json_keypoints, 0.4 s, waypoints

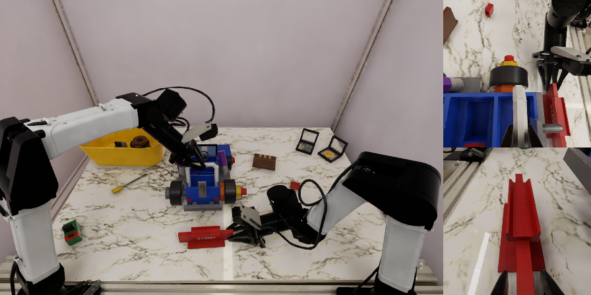R 169 -35 29, -5 92 -39, 100 6 1, 27. L 294 55 192, -13 -69 -71, -98 -4 22, 12. Camera -161 -1 647, 76 0 -65, 0 -100 1
{"right": {"points": [175.2, -145.4, 74.9, 145.2, -36.4, 28.2, 192.0, -33.4, 28.8]}, "left": {"points": [309.7, 137.4, 277.6, 278.7, 54.2, 195.3, 310.0, 55.6, 188.4]}}

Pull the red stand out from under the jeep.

{"right": {"points": [174.9, -176.0, 84.8, 144.1, -68.1, 35.9, 192.3, -65.2, 35.9]}, "left": {"points": [297.1, 137.7, 270.0, 276.9, 54.2, 185.6, 296.7, 55.0, 182.4]}}
